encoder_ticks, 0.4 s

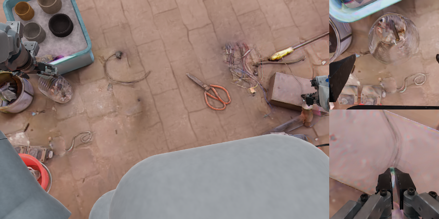R joints -86 25 11 79 64 -24 -4, 298 -547 69, 35 0 -94, 2 -100 1, 7. L joints -41 -65 148 -70 -141 30 13, 495 394 195, 0 0 -100, -17 -99 0, 100. Camera 98 35 1189, 21 -4 -98, -17 -98 0
1072,2330,2178,2943,2781,1779,1997,7,1583,1310,3728,1247,445,2386,2193,100

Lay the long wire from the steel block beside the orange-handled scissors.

1068,2285,2184,3039,2776,1738,2013,0,1583,1310,3728,1247,445,2385,2193,101
